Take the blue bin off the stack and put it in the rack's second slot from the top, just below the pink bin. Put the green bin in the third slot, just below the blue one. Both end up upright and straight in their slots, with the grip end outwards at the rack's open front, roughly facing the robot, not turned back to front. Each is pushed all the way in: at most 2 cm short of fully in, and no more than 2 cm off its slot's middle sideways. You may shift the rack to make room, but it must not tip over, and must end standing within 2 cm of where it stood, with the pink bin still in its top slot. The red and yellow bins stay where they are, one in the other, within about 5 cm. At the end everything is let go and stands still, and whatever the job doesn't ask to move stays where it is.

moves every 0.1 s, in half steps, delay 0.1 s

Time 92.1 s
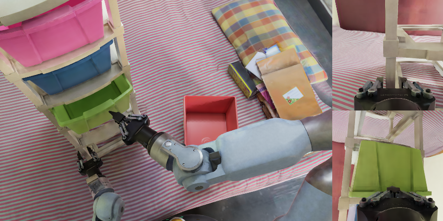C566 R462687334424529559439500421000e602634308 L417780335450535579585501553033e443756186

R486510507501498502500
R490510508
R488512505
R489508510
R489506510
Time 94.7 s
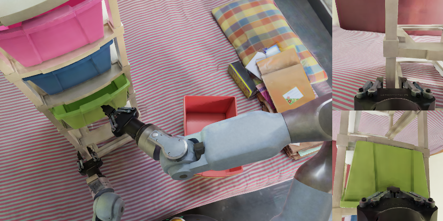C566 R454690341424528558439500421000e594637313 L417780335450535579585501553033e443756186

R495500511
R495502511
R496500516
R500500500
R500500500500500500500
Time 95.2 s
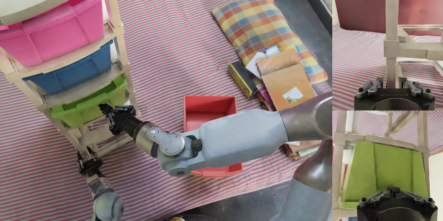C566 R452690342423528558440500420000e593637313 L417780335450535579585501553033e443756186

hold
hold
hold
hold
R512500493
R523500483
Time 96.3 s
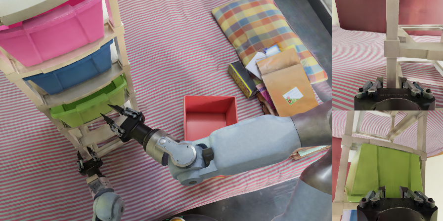C566 R458689337423526558442507419032e598635310 L417780335450535579585501553033e443756186

R503494495531492483500
R502496492531490483500
R503496495533490483500
R503498495533492483500
R503496495531492481500
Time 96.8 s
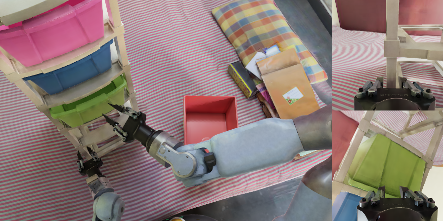C566 R459688336421520559453542422032e596628306 L417780335450535579585501553033e443756186

R503496495531490481500
R501494496533490483500
R501498496531490483500
R503496497531492483500
R503494497533492483500
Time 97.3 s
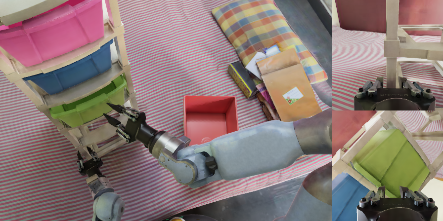C566 R460686336419516557466567434032e594622302 L417780335450535579585501553033e443756186

R501496496533490481500
R502496499531492481500
R502494499531492483500
R501494496533490483500
R502496499533490483500
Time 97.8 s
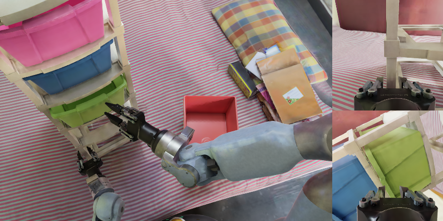C566 R460684335416511554485589458032e590615296 L417780335450535579585501553033e443756186

R502496499531492483500
R502496500531492481500
R500494498533492481500e499490487
R502492500533492483500e502494492
R500494500524492487500
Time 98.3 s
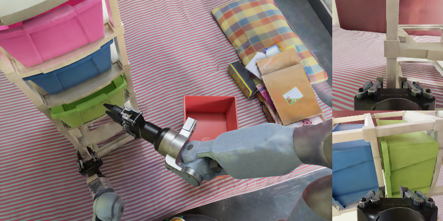C566 R460683335414509549502599486032e587611291 L417780335450535579585501553033e443756186

R501496502521494489500
R485498509512498495500
R475500517e492514523
R476496513e503520528
R481496510
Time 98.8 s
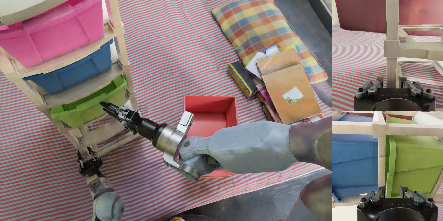C566 R458683337413509549508600495032e585610292 L417780335450535579585501553033e443756186

R481496510
R482500508
R486500505e506516518
R492500500500498498467e511516515
R498498500500500500467
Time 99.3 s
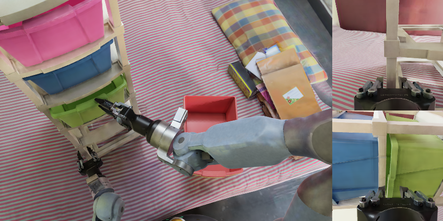C566 R454683339413509548508600495027e584613295 L417780335450535579585501553033e443756186

R499496498502500500478
R499502498500500500487
R499502498500500500487
R499500498500500500487
R501502494
R502502490
R506502491500496500490
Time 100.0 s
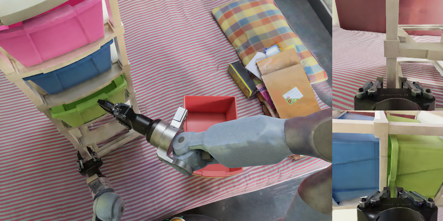C566 R454682340413508549507600496013e586614296 L417780335450535579585501553033e443756186

R508502494498494500490e526510504
R509502498498492500490e530512505
R508504500498492500490
R506504499
R502504499
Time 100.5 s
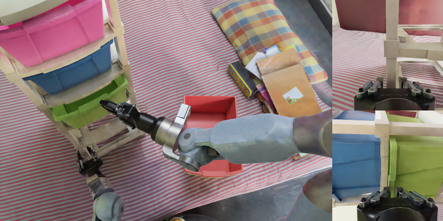C566 R456681339411508544507600496013e590616297 L417780335450535579585501553033e443756186

R500504498
R500504498
R500504498
R500504498
R500504498
R500504498
R500504498
R500504498
R500502502
R497502505
R494502509
R493502511
R493502511
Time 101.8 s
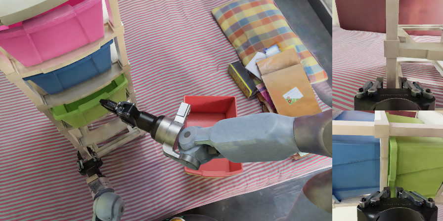C566 R455682340410508544507600496013e590616297 L417780335450535579585501553033e443756186

R493502511
R493502511
R493500511e501512513
R493500511500502500490e503512513
R494500509
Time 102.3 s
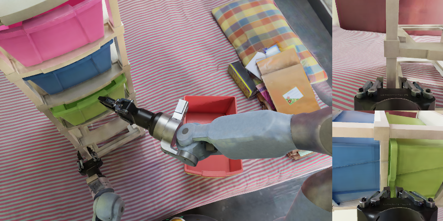C566 R454682342411509544508600496013e590617298 L417780335450535579585501553033e443756186

R500500500
R500500500
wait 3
R500498502500500500516
R500498502500500500516
R500496500500500500513
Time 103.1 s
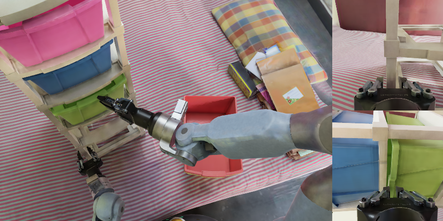C566 R454683342411510544508600495024e590617299 L417780335450535579585501553033e443756186

R498494500
R498492500
R498490501
R498490501
R508490494
R518490484
R523492481
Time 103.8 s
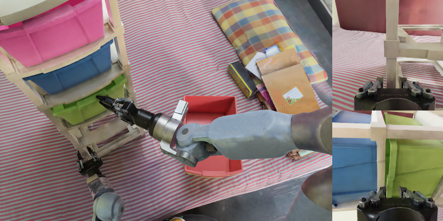C566 R455683342411511544509599494027e591617298 L417780335450535579585501553033e443756186

R521492482499500504500
R511494490489504510500
R502496499483506512500
R497496497476506515500
R496494499471508518500
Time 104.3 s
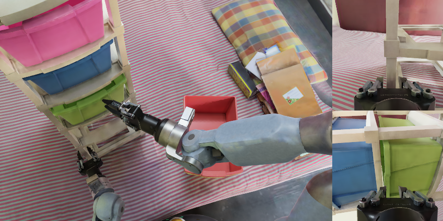C566 R459684339412511547504599484027e595619299 L417780335450535579585501553033e443756186

R494494499470510519472
R494496499470510519472
R495496497471508518483
R496496499471508518500
R496494501470510519500
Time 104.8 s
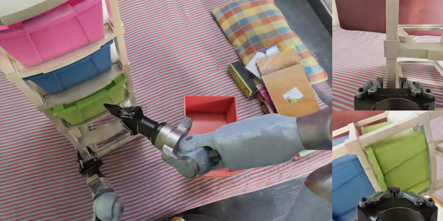C566 R458686339415513551487589457000e597626304 L417780335450535579585501553033e443756186

R496496501469510519500
R494496501469510517500
R493494502471510518500
R493492502470510519500
R497494505470512519500
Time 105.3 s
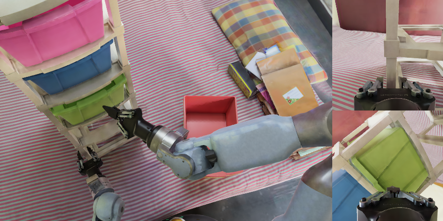C566 R457688339418517555469567433000e598633309 L417780335450535579585501553033e443756186

R497494505470512519500
R495496505471510518500
R494494507471510518500
R496494509469512519500
R496494509469512519500
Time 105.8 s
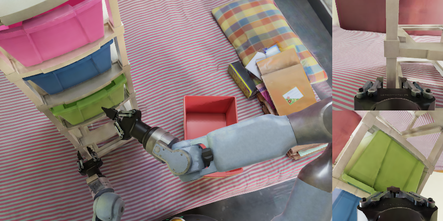C566 R456689338420521556456543421000e598639313 L417780335450535579585501553033e443756186

R496494507471512518500
R496494509471512518500
R496496507471512518500
R498496510478510513500
R498494508483508510500
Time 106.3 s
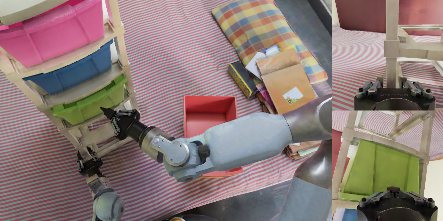C566 R454691338422527557444511418000e598645316 L417780335450535579585501553033e443756186

R498494510485508511500
R498494508485506509500
R500496508493504504500
R502490509
R502492509
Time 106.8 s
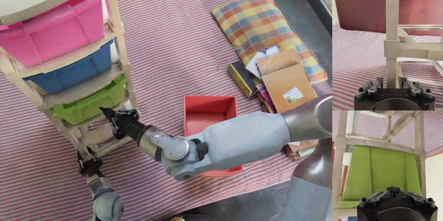C566 R454691339422528556441500419000e598648317 L417780335450535579585501553033e443756186

R502494507
R502494507
R502494507
R502494509
R502494509
R502494507
R501494504
R501496504
R501496504
R501496504
R501496504
R501496504
R501496504
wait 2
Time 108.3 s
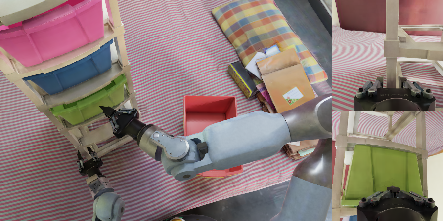C566 R454690340423528557441500420000e598648317 L417780335450535579585501553033e443756186

hold
R497498505
R495498511
R494500509
R494502509
R492504508
R494502509
